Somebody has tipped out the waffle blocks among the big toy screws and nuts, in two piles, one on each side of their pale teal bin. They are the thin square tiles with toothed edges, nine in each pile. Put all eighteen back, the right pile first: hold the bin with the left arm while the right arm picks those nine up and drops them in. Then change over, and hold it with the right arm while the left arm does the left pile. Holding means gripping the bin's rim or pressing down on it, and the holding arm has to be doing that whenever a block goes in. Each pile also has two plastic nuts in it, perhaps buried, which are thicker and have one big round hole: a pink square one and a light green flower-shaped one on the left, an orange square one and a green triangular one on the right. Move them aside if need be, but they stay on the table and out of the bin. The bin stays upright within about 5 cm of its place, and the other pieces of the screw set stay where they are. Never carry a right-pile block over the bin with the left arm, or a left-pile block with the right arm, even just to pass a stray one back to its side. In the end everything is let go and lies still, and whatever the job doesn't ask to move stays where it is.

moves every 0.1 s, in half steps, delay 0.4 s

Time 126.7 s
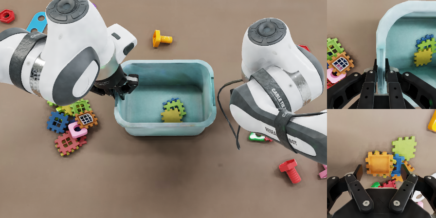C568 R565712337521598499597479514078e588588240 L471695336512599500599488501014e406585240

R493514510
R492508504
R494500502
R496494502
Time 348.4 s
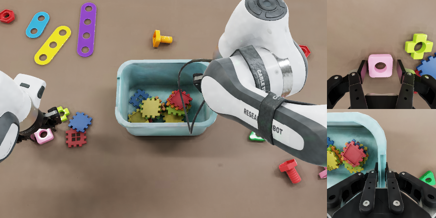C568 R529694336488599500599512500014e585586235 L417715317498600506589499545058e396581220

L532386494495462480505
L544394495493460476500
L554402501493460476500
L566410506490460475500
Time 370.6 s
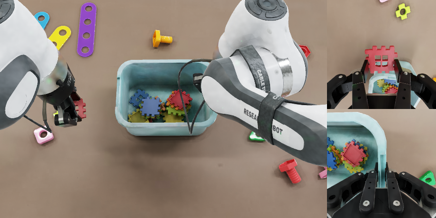C568 R529694336488599500599512500014e585586235 L451675319509600500487501599050e398581212

L577508545501502510490
L579508545501502510490
L579510545501502510490
L579510543499502510490
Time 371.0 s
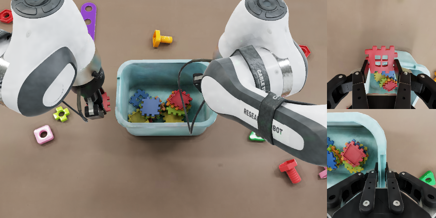C568 R529694336488599500599512500014e585586235 L464676324507600500487501599050e402582223

L573518542499502510490
L569526542499502510490
L554548537499502508490
L540564530499502508490
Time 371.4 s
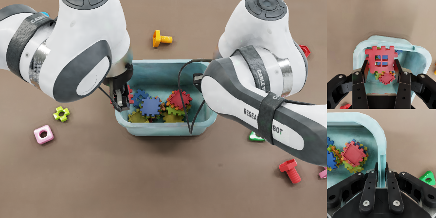C568 R529694336488599500599512500014e585586235 L478678329505600501487500599050e405584234

L521578523498502506490
L507584520
L499566516
L491548513504502504490
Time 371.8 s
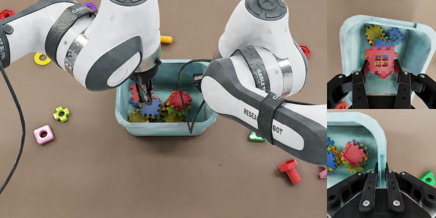C568 R529694336488599500599512500014e585586235 L489683333502600500487501599050e410588246

L487524509506502506520
L484508507506502506520
L482470505506502506520
L482438505506502506511
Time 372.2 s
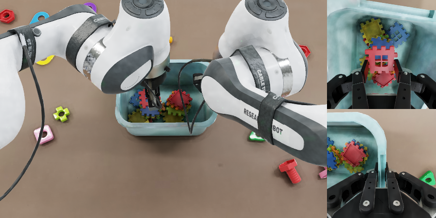C568 R529694336488599500599512500014e585586235 L493695335502600497487503599050e413591253

L476412505506502506500
L468394500504502506500
L451392493504502506510
L437400488502502504510
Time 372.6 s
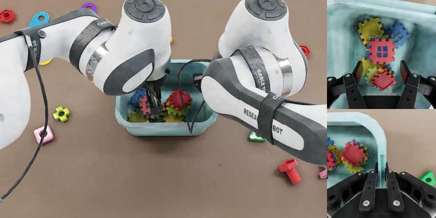C568 R529694336488599500599512500014e585586235 L493697335502600497487503599069e413592254

L419416483500502502509
L405432480
L392448477
L386458473
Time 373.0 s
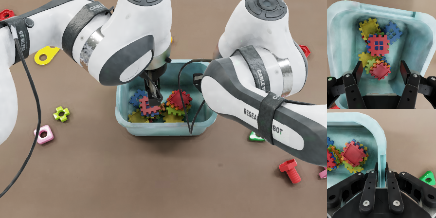C568 R529694336488599500599512500014e585586235 L491685337501600500486500599075e412590250

R500500500500500500531 L386462467
R500500500500500500531 L388462465
R500500500500500500531 L387460463
R502502498500500500521 L389460463
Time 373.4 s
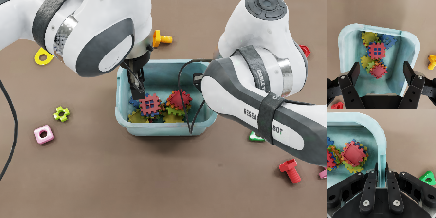C568 R529694336488599500599512500014e585586235 L482675337501600501486499599079e408586243

R506474496500500500540 L395462462
R512446493498500500535 L402466464
R514430493498500500534 L416472465
R529414486498500498521 L420474465
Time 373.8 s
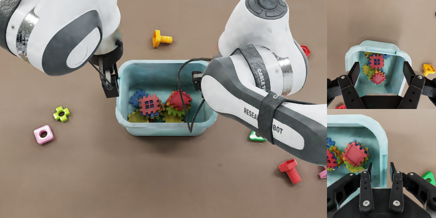C568 R529694336488599500599512500041e585586234 L468670336501600501486499599079e404584235

R541406479500500496508 L420474465
R545416475500498494500 L426476467
R560426470499498492500 L424474467
R574436469499498492500 L422474467
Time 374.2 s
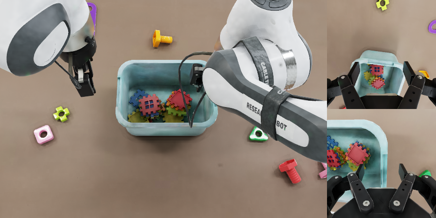C568 R530688338488599500599512499076e585585233 L457665334500600501485499599079e401582228

R576448471499496492500 L428476466
R586452469499494492500 L424474467
R588456466499494490500 L426474465
R584460465499494490500 L430476466
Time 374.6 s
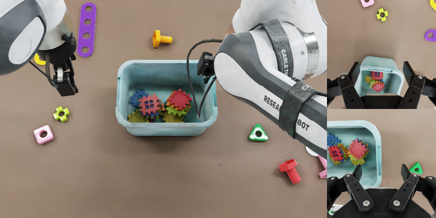C568 R535676336489599500599511498080e587583228 L448662333500600501486499599079e400581223

R564472466499494492500 L446482467
R556478466500492494500 L464490468
R550484467500492494500 L478496471
R550486467500492494500 L484498473
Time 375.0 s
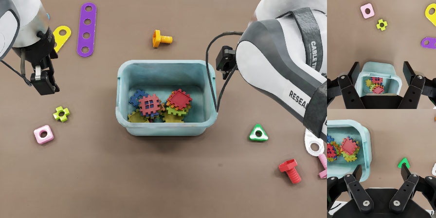C568 R545669335492600500600508497080e589582223 L439659332500600501485499599079e398581219

R548486467500494494500 L486498475
R544488467500494496500 L486498475
R540490467500494496500 L487496477
R538490468500492496500 L489496483
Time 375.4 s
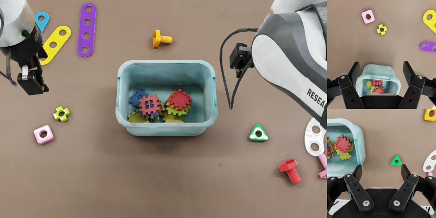C568 R551665334494600500600506497080e590581220 L435657332500600501485499599079e397581217

R536492468500492496500 L495496488
R536492470500494494500 L500500496
R532494470500494496500
R528496472500494496500 L502502504
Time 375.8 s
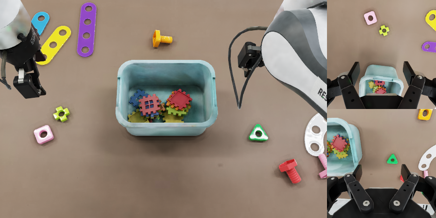C568 R555663333495600500600505497080e591581219 L434657329501600500487500599079e397581215

R524500472500494496500 L502502506
R520500473500492496500 L501502508
R520502473500492496500 L502502506
R518502473500492498500 L502502506
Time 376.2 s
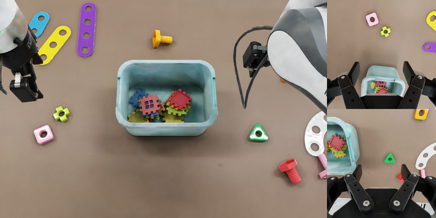C568 R557662333496600500600504497080e591581218 L433657327500600500487500599079e397581213

R516500475 L502502506
R511498481 L502502506
R505498490 L502502506
L502502506
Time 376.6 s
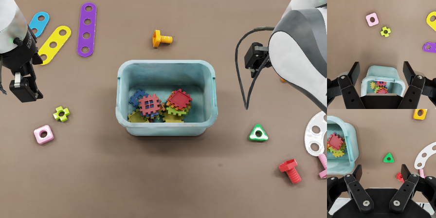C568 R558662332497600500600503498080e592580217 L433657327500600500487500599079e397581213

R496502504 L502500506
R497504508 L502498506
R495502508 L502496506
R495502508 L502496506
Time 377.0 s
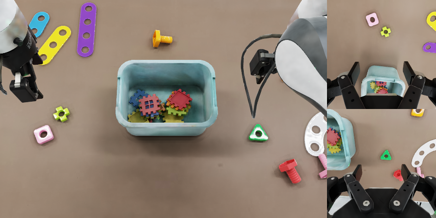C568 R560661329497600500600503500080e592580213 L433657327500600500487500599079e397581213

R495502508 L502498504
R495502508
R495502508
R497502508
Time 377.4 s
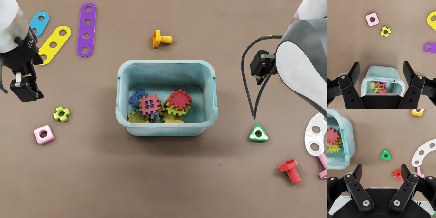C568 R560661328498600500600502500080e592580213 L433657328500600500487500599079e397581213

R497502508
R497502508
R496500506
R498498506
R498498504
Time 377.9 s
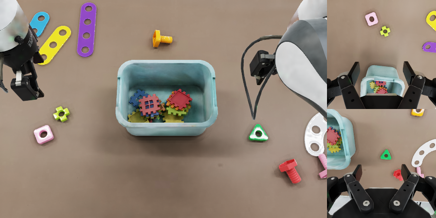C568 R560661328497600500600503500080e592580213 L433657328500600500487500599079e397581214

R498496502
hold
hold
hold
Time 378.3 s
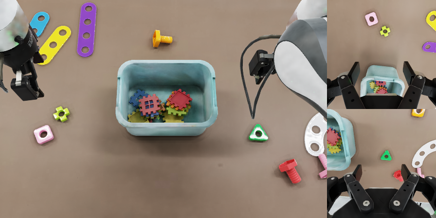C568 R560662329497600500600503500080e592580214 L433657328500600500487500599079e397581214

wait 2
R514494495498502498500
R524488493
R531482490
R535480488498500496500
R533480486
R531480484
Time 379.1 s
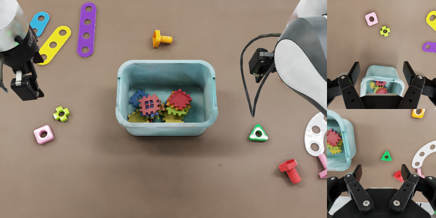C568 R560661330497600500600503500080e592580214 L433657328501600500487500599079e397581214

R531482482500498494500
R531480482502498494500
R533480480502498494500
R529480480
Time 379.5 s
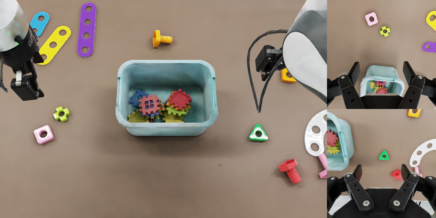C568 R563660330497600499600503499080e593580214 L433657328501600500487500599079e397581214

R527484480
R523486481
R519488481
R519490481
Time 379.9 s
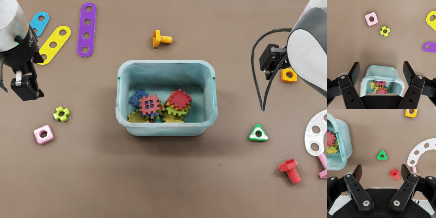C568 R565659330498600499600502499080e593580214 L433657328501600500487500599079e397581214

R519490481
R515490483
R509494485
R503502488
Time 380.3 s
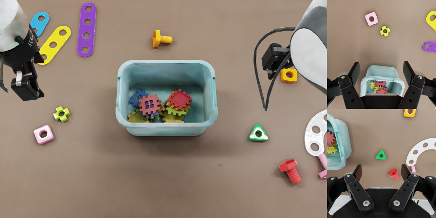C568 R566658330498600500600502499080e593580213 L433657328501600500487500599079e397581214

R499506492
R498508496
R498506502
R498504504
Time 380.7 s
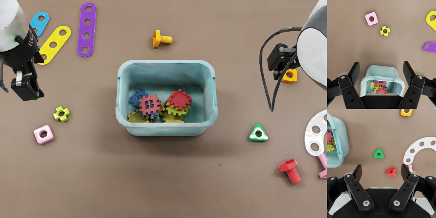C568 R568656328500600500600500500080e593580211 L433657328501600500487500599079e397581214

R498500506
R499500508
R499500508
R498500506
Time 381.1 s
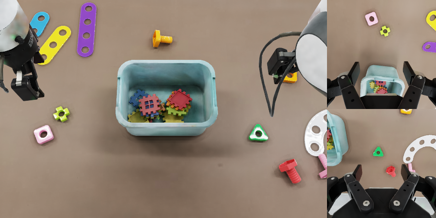C568 R568657327500600499600500500080e593580210 L433657328501600500487500599079e397581214

R498500504
hold
hold
hold
hold
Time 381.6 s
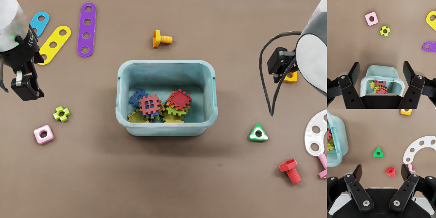C568 R568657327500600500600500500080e593580210 L433657328501600500487500599079e397581214

hold
hold
hold
hold
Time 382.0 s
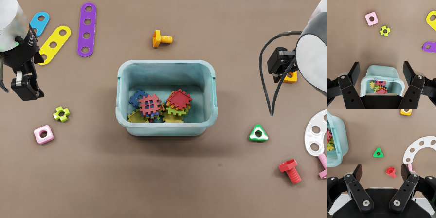C568 R568657327500600500600500500080e593580210 L433657328501600500487500599079e397581214

hold
hold
hold
hold
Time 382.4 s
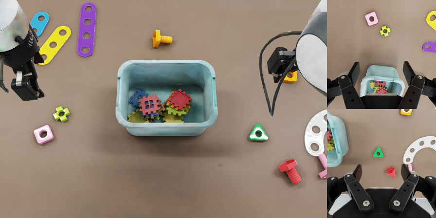C568 R568657327500600500600500500080e593580210 L433657328501600500487500599079e397581214

hold
hold
hold
hold
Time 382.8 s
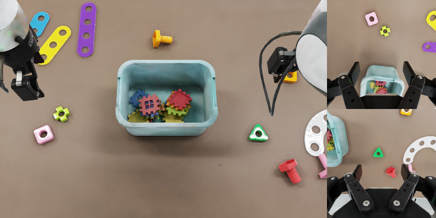C568 R568657327500600500600500500080e593580210 L433657328501600500487500599079e397581214

done
